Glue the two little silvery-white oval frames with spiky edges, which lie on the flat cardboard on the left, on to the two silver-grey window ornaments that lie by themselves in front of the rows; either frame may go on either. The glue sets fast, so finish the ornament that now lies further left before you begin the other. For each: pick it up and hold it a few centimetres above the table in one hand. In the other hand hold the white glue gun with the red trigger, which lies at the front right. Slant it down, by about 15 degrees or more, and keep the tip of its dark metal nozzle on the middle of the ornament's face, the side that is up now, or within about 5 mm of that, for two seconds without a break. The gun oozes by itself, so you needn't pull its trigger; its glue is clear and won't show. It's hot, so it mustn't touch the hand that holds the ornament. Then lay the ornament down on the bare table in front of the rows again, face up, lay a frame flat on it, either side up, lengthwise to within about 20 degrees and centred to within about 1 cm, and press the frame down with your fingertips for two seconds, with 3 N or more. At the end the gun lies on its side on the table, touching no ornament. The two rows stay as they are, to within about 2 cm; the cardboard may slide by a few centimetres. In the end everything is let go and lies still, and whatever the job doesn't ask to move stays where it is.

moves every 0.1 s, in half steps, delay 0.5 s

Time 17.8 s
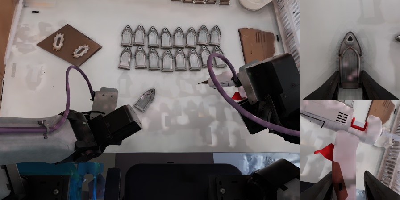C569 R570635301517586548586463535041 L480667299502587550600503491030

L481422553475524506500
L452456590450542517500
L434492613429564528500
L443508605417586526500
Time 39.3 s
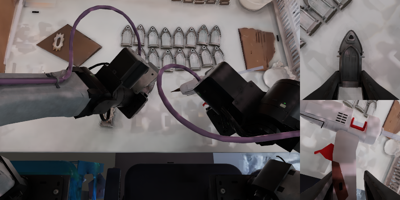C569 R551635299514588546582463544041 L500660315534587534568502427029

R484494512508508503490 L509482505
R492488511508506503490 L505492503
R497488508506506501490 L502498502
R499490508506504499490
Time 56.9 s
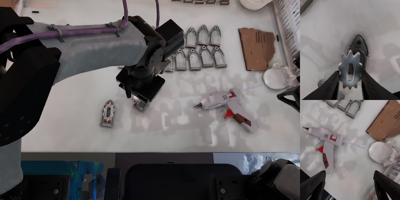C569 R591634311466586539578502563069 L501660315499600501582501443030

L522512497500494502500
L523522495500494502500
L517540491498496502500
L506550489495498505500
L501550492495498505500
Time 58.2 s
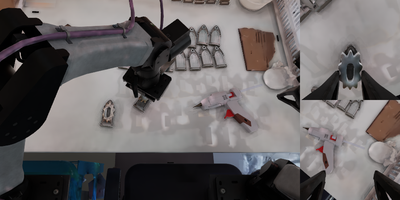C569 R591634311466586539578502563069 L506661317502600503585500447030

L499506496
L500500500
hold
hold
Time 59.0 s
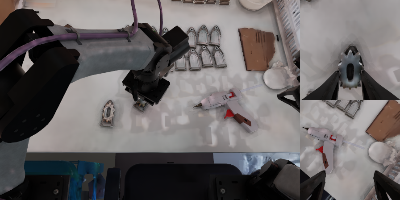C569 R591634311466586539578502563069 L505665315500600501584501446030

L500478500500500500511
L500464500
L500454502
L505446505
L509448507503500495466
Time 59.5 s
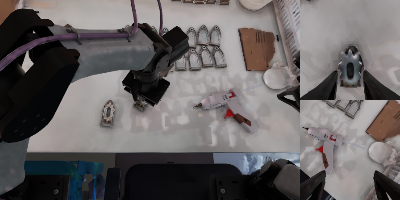C569 R591634311466586539578502563069 L505665315499600501584501446041

L507452507503500495466
L507464507505500495482
L509476507505500495500
L509492507505500495500
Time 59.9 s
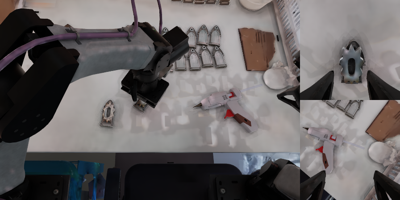C569 R591634311466586539578502563069 L504664314497600499584502446046

L509506509505500495500
L507514507505500495500
L505518505
L505520505
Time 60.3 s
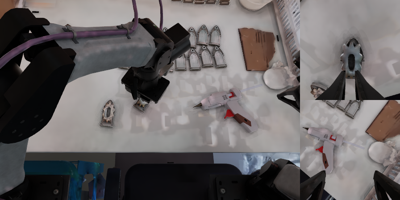C569 R591634311466586539578502563069 L504662314497600499584502446013

L505522505
L505518503
L502516502
L500516502
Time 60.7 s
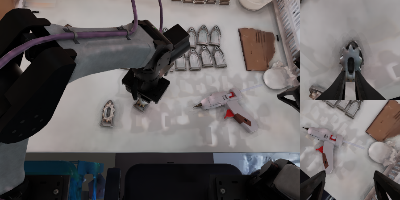C569 R591634311466586539578502563069 L504663315498600500584501446013

L500516502
L500516500
L500516500
L500516500
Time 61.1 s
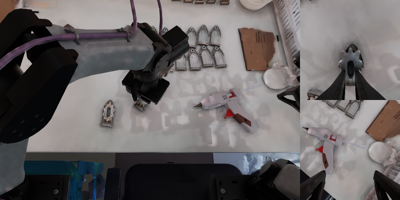C569 R591634311466586539578502563069 L505664315499600501584501446013

L498516500
L498516500
L498516500
L498516500
L498516500
L498516500
L498516500
L498516500
L498516500
L498516500
L498516500
L498516500
L498516500
L498516500
L498516500
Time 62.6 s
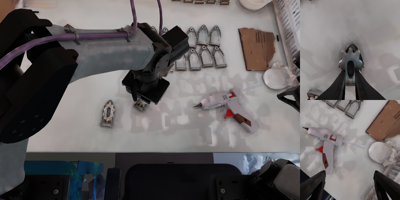C569 R591634311466586539578502563069 L505664315499600501584501446013

L498516500
L498516500
L498516500
L498516500
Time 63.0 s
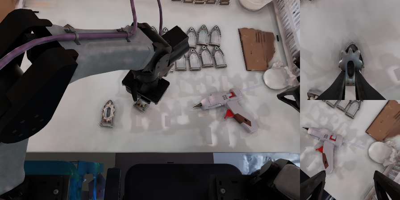C569 R591634311466586539578502563069 L505664315499600501584501446013

L498516500
L498516500
L498516500
L498516500
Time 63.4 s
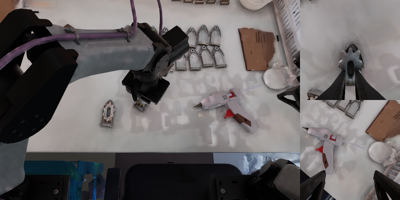C569 R591634311466586539578502563069 L505664315499600501584501446013

L498516500
L498498500
L498482500
L498446500
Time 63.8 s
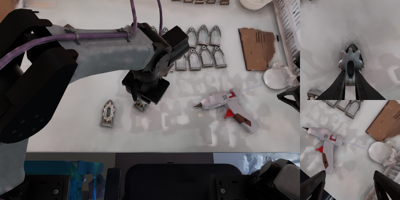C569 R591634311466586539578502563069 L505664315499600501584501446013

L498410500
L476386489511490494537
L457374480524480486537
L430378466534472481520
L422394465540466480500
L443426480534470483500
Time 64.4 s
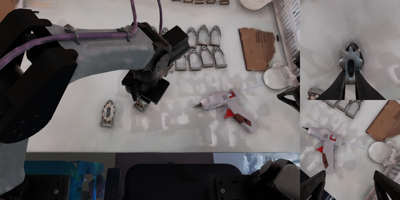C569 R591634311466586539578502563069 L504663315498600500584502446013

L465448493528474486500
L487468506519482489500
L495480509511488494500
L501480510509492495500
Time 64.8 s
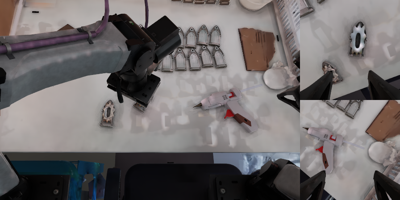C569 R591634311466586539578502563069 L496648310503599510588502453049

L503480510507494495500
L503480508507496493500
L503480508505498493500
L505482505505498495500
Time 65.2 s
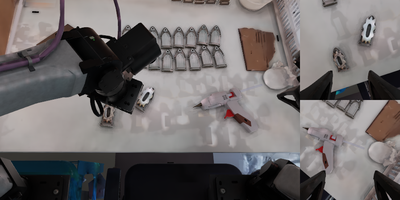C569 R591634311466586539578502563069 L489642306506598521593503462050

L503486504
L503492504
L503494504
L503494504
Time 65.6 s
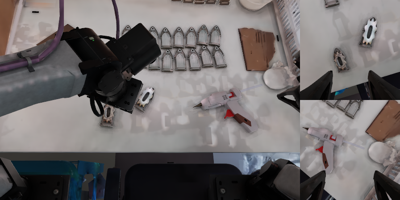C569 R591634311466586539578502563069 L489641307506597522593503464050

L504494501
L504494501
L502496502
hold
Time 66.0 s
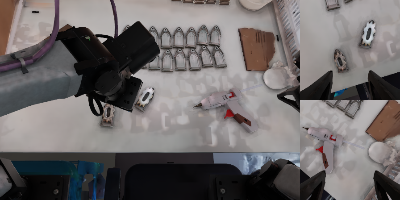C569 R591634311466586539578502563069 L489640307507597524594502465050

hold
hold
hold
hold
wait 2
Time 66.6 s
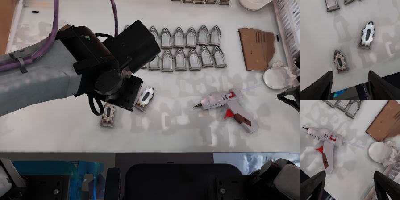C569 R591634311466586539578502563069 L490640308507597525594502465050

hold
hold
hold
hold
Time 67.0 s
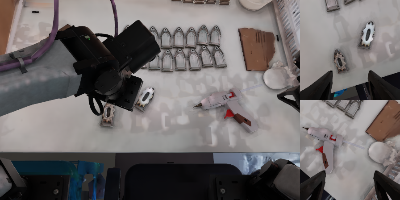C569 R591634311466586539578502563069 L490640308507597525594502465050

hold
hold
hold
hold
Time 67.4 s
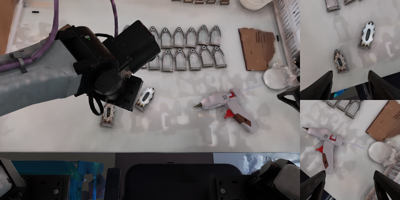C569 R591634311466586539578502563069 L490640308507597525594502465050

done
